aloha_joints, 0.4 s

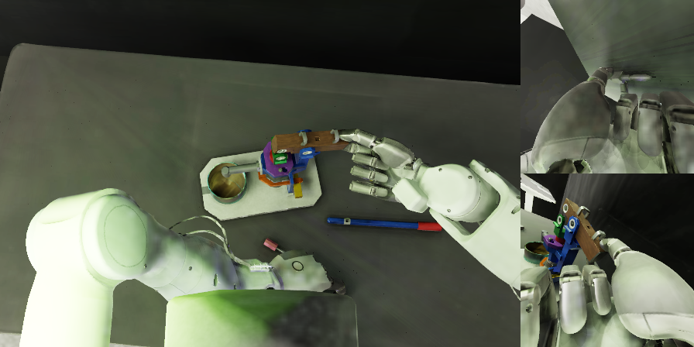R joints 64 -60 7 93 37 -2 -24, 488 -132 199, 35 91 22, 4 -25 97, 25, tips -50 -74 198, -48 -108 198, -29 -73 101, -9 -77 96, 10 -85 87. L joints 95 1 -61 96 -62 -41 -5, 225 -121 11, -32 -38 -87, 76 -65 0, 27, tips -45 78 195, -45 114 195, -23 80 98, -2 81 92, 15 86 84. Camera 175 2 1053, 28 0 -96, 0 -100 0
[1.666, 0.009, -1.062, 1.681, -1.085, -0.710, -0.091, 0.28, -0.045, 0.078, 0.195, -0.045, 0.114, 0.195, -0.023, 0.080, 0.098, -0.002, 0.081, 0.092, 0.015, 0.086, 0.084, 1.125, -1.052, 0.126, 1.615, 0.648, -0.035, -0.418, 0.27, -0.050, -0.074, 0.198, -0.048, -0.108, 0.198, -0.029, -0.073, 0.101, -0.009, -0.077, 0.096, 0.010, -0.085, 0.087]

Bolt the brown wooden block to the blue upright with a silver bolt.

[1.640, -0.023, -1.033, 1.675, -1.136, -0.679, -0.113, 0.28, -0.045, 0.078, 0.195, -0.045, 0.114, 0.195, -0.023, 0.080, 0.098, -0.002, 0.081, 0.092, 0.015, 0.086, 0.084, 1.125, -1.052, 0.126, 1.615, 0.648, -0.035, -0.418, 0.00, -0.050, -0.074, 0.198, -0.048, -0.108, 0.198, -0.029, -0.073, 0.101, -0.009, -0.077, 0.096, 0.010, -0.085, 0.087]
